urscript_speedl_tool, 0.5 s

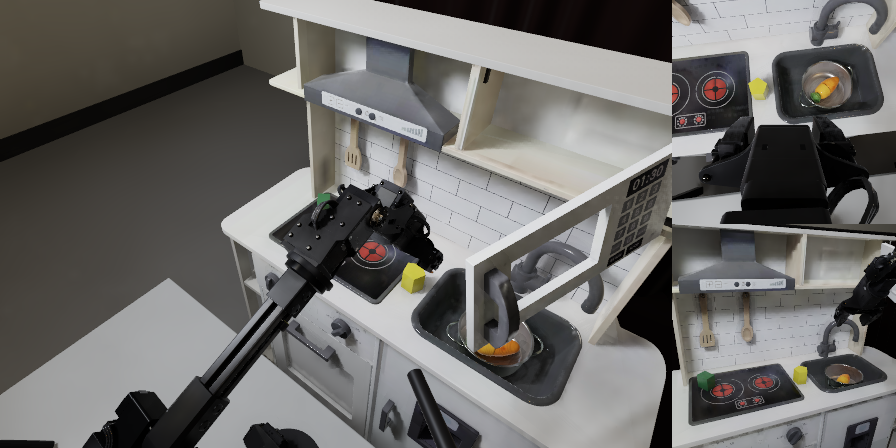R 92 369 359, 44 78 44, 69 2 -72, 55. Camera 592, 0 67 74, 100 0 0

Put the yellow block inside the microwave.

speedl(in_tool([0.029, -0.062, 0.245, 0.15, 0.16, -0.19]), a=5)
rq_move(1)
